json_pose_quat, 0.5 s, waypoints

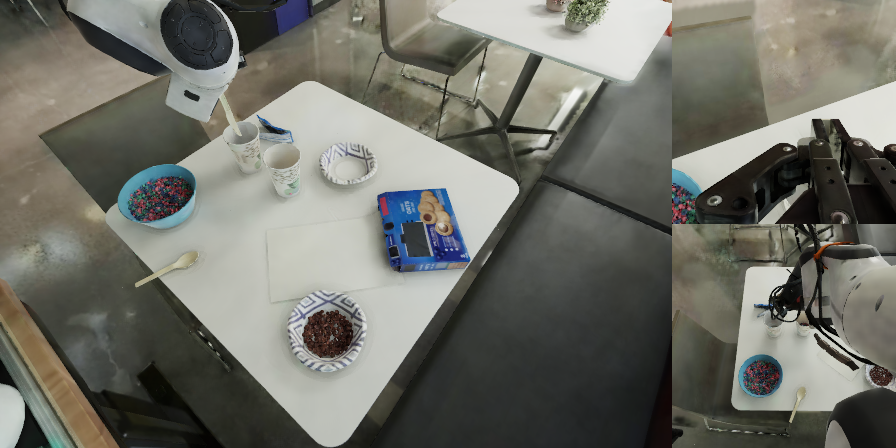R 629 184 281, 38 72 -58, 90 -43 7, 9. Camera 313 -405 650, 43 37 -82, 64 -77 -1
{"arm": {"position": [0.629, 0.184, 0.281], "rotation": [0.218, -0.742, -0.490, -0.402], "gripper": 0.009}}

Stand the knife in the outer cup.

{"arm": {"position": [0.672, 0.217, 0.250], "rotation": [0.276, -0.722, -0.414, -0.480], "gripper": 0.001}}
